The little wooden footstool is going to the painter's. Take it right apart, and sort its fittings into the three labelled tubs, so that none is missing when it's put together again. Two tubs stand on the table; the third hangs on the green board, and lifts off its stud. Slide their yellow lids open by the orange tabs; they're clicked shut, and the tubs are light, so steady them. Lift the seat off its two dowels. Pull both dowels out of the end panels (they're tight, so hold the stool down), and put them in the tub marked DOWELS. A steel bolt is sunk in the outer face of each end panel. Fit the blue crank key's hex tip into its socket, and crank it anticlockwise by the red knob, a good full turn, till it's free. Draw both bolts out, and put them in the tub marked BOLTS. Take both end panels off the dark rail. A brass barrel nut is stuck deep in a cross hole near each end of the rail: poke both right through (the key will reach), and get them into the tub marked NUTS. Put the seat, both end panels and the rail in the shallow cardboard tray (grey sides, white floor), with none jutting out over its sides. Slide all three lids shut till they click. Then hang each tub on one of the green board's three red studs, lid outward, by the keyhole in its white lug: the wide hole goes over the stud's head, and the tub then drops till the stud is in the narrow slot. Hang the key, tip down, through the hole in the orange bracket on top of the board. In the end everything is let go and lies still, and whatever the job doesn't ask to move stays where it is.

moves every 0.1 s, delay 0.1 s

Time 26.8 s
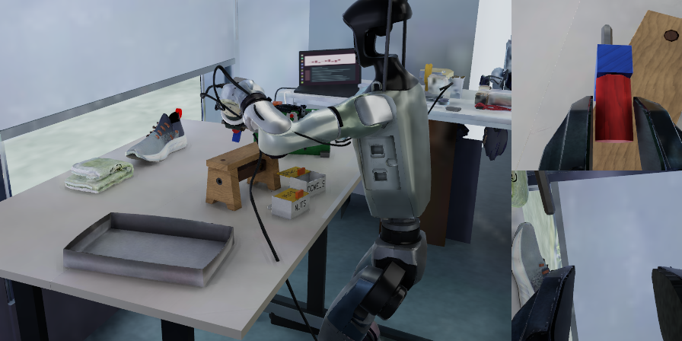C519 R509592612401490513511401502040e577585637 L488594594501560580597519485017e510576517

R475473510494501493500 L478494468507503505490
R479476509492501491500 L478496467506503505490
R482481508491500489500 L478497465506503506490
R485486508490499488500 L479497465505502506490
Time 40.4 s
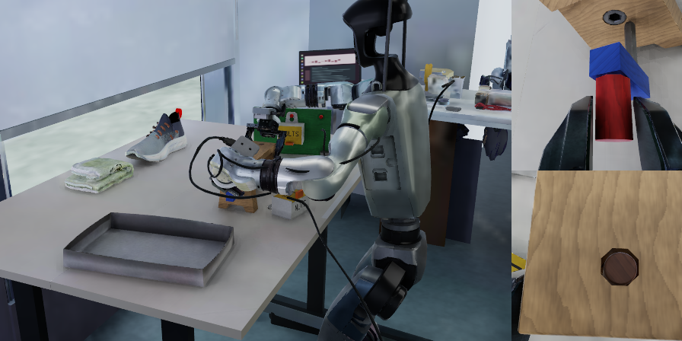C519 R505619611481575436404500528073e559580630 L483615553493558581582550472017e529591497

R501504504
R501504504
R501504504
R501504504
R501504504 L498498502
R501504505 L496497503
R501504505 L495497503
R501504505 L495499502
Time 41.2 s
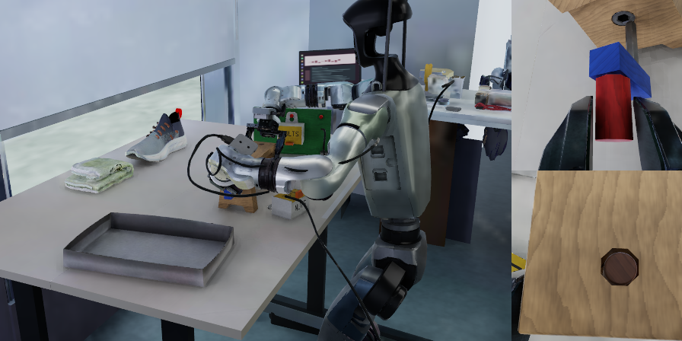C519 R505619611481575436404500528073e559580630 L482614554492558581581551472017e528590497

R501504504 L497500502
R501504504 L500502501
R501504504 L502503501
R501504505 L502502501
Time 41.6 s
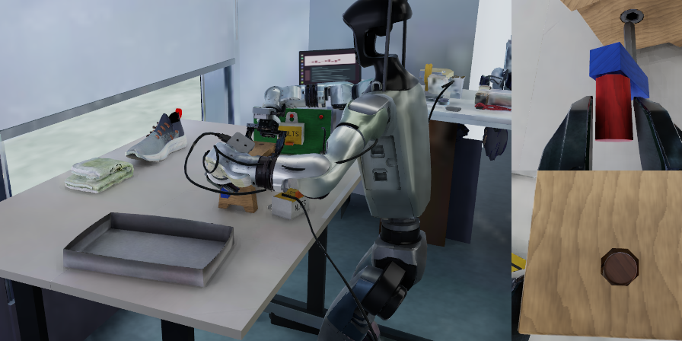C519 R505619611481575436404500528073e559580630 L481614554492558581581551472017e527590498

R501504505 L501502501
R501504504 L501502501
R501504504 L501501501
R501503504
R501504505
R501504505
R501504505
R501504505
R501504505
R501504505
R501504504 L501498500
R501504504
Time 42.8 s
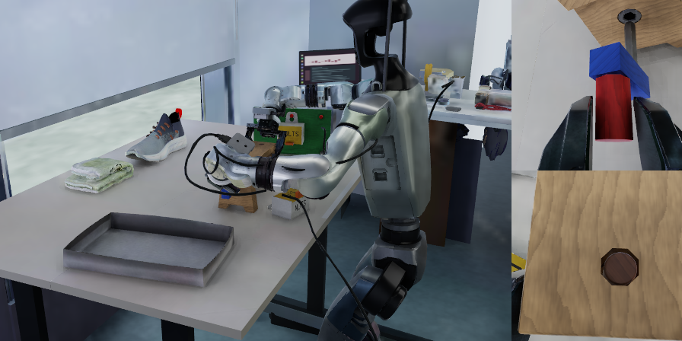C519 R505619611481575436404500528073e559580630 L481614554492558581582550472017e527590498

R501504504
R501504505 L499498499
R501504505 L499499499
R501504504
R501504504
R501504504
R501504505
R501504505
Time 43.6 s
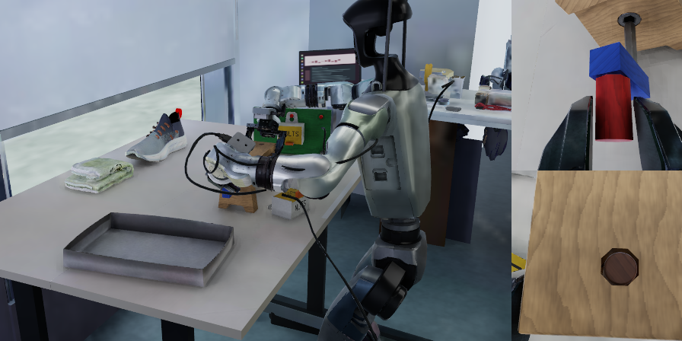C519 R505619611481575436404500528073e559580630 L481614554492558581582550472017e527590498

R501504504
R501504504
R501504504
R501504505
R501504505 L500499500
R501504505
R501504505 L501499502
R501504504 L501499503
R501504504 L502499505
R501504504 L502500505
R501504505 L503501506
R501504505 L503502507
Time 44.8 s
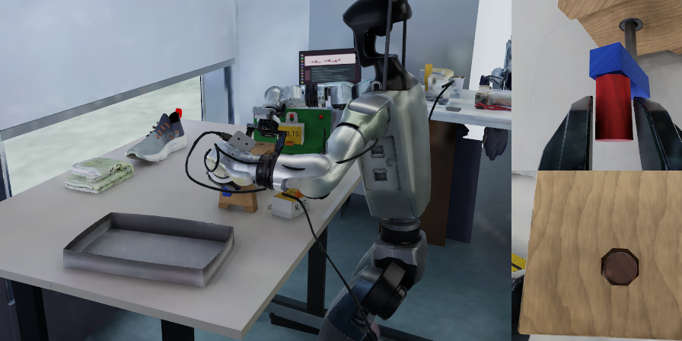C519 R505619611481575436404500528073e559580630 L481613555492558581582550472017e527590498

R501504505 L501502508
R501504505 L499502508
R501504504 L495502508
R501504504 L492502506
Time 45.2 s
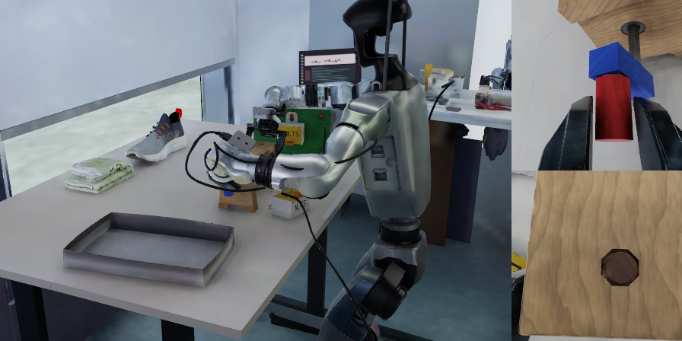C519 R505619612481575437404500528073e559580630 L481614557492558581582550472017e527590499

R501504504 L492503506
R501504505 L492504506
R501504504 L493505506
R501504504 L493506506
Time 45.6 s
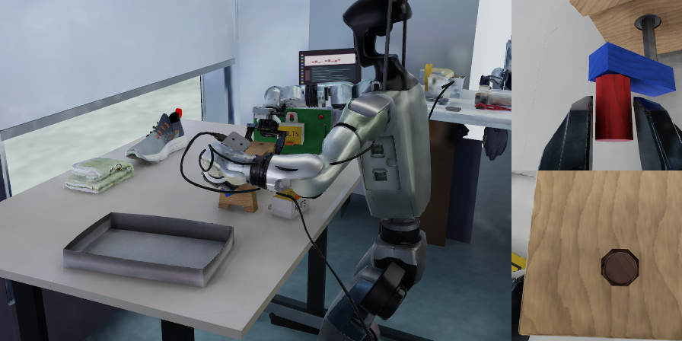C519 R505619612481575437404500528073e559580630 L478615558492559581582550472017e524591501

R501504504 L496504506
R501504505 L497505506
R501504505 L497505506
R501504505 L496505504
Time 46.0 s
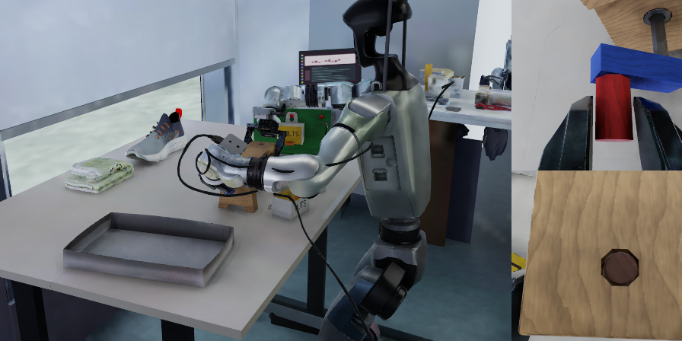C519 R505619612481575437404500528073e559580630 L477616560492558581582550472017e523592504

R501504504 L497506504
R501504504 L497507504
R501503504 L498506504
R501504504 L499503503
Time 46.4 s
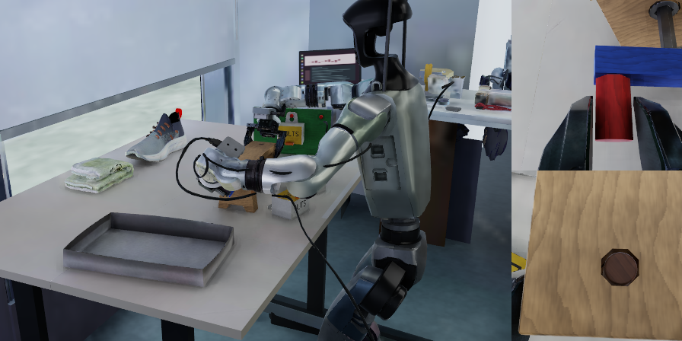C519 R505619612481575437404500528073e559580630 L475618560492558581582550472017e522593505

R501504504 L500501503
R501504504 L500501503
R501504504 L500501503
R501504504 L500501503
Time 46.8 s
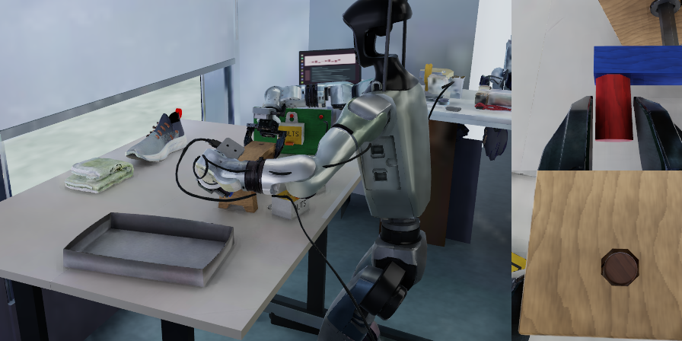C519 R505619612481575437404500528073e559580630 L475619560492558581582550472017e522593506

R501504504 L500501502
R501504504
R501504505
R501504505
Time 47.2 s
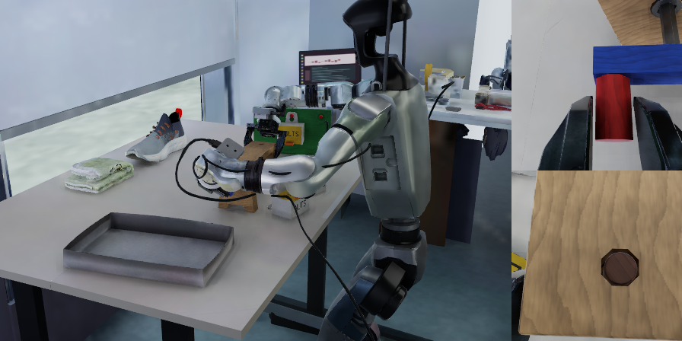C519 R505619612481575437404500528073e559580630 L475619561492558581582550471017e522594506

R501504505
R501504504
R501504504
R501504504 L498510500
R501504505 L496520500
R501504505 L499527498
R501504505 L504529495
R501504504 L512525493
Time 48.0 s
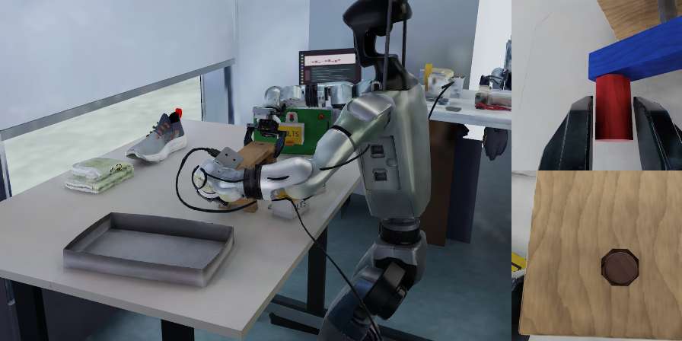C519 R505619612481575437404500528073e559580630 L475625561493558581582550471017e521596509

R501504504 L518523490
R501504504 L523514489
R501504504 L525506488
R501504504 L526498488
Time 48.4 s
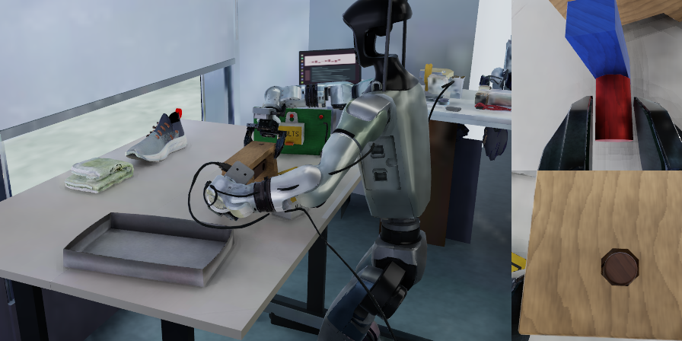C519 R505619612481575437404500528073e559580630 L480631559492556582581551473017e526598506

R501504504 L525492489
R501504505 L521484491
R501504505 L518479493
R501504504 L511474496
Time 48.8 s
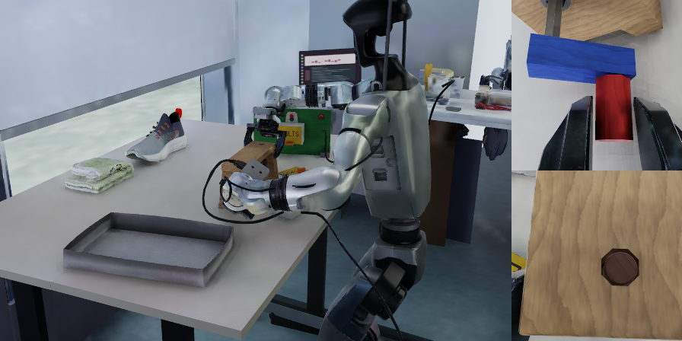C519 R505619612481575437404500528073e559580630 L489628555491558581581551473017e533595497

R501504504 L506471499
R501504504 L497471501
R501504505 L491472503
R501504505 L484478504
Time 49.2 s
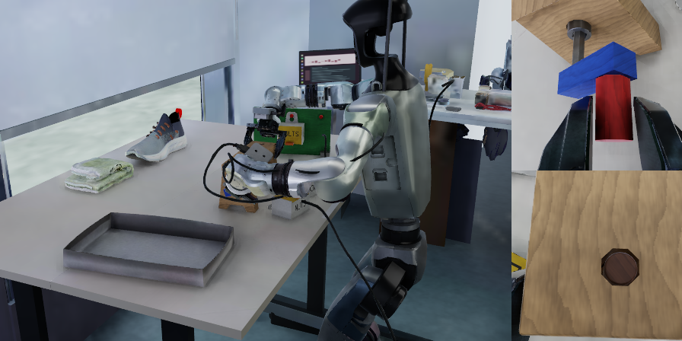C519 R505619612481575437404500528073e559580630 L490620554492558581581551471017e534590493

R501504505 L480483505
R501504505 L477493506
R501504505 L475498506
R501504504 L475506506
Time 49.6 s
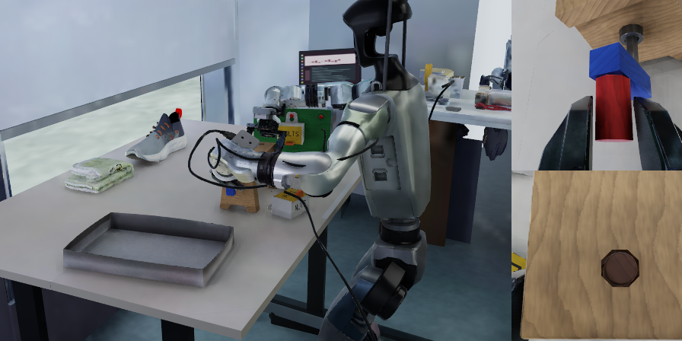C519 R505619612481575437404500528073e559580630 L482613557493559580581550471017e527589498

R501504504 L476512506
R501504504 L480519504
R501504505 L483523502
R501504505 L490527498
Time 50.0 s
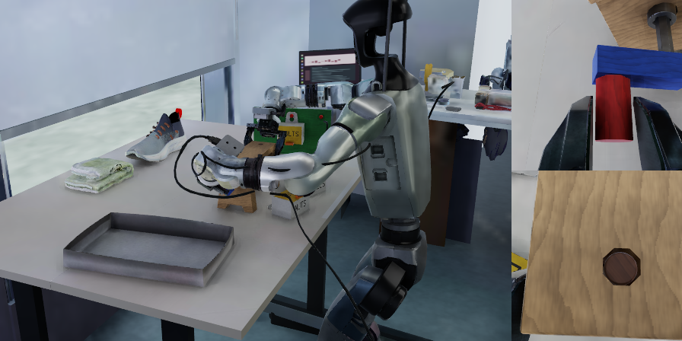C519 R505619612481575437404500528073e559580630 L475618560494558581581550471017e521592506

R501504504 L496529495
R501504503 L504527492
R501504504 L510525492
R501504505 L517521490
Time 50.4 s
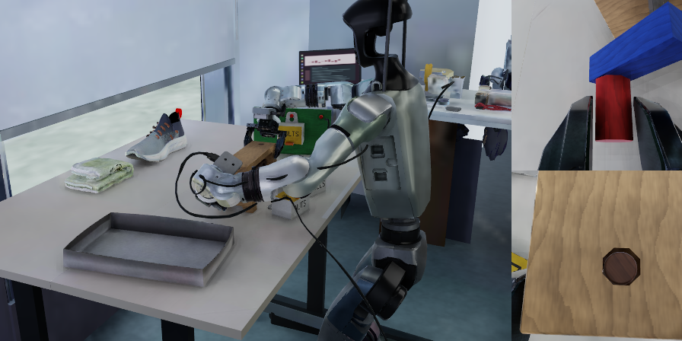C519 R505619612481575437404500528073e559580630 L474626560494558581581550471017e520595510

R501504504 L521516490
R501503503 L525508488
R501504504 L526502488
R501504504 L526494489
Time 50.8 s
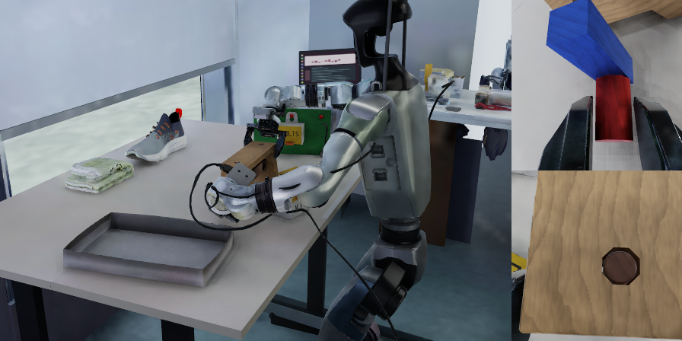C519 R505619612481575437404500528073e559580630 L482631556491556582581552473017e527597503

R501504504 L524488491
R501503504 L519481493
R501504504 L515476496
R501504504 L507472499
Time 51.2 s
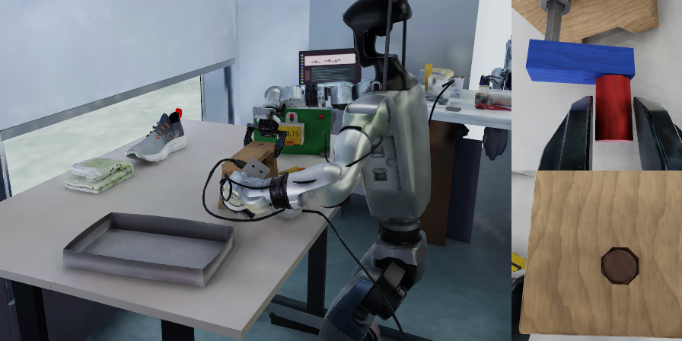C519 R505619612481575437404500528073e559580630 L489627553491558581581551472017e533593495

R501504504 L502470501
R501504505 L493472504
R501504505 L487475504
R501504504 L485483505
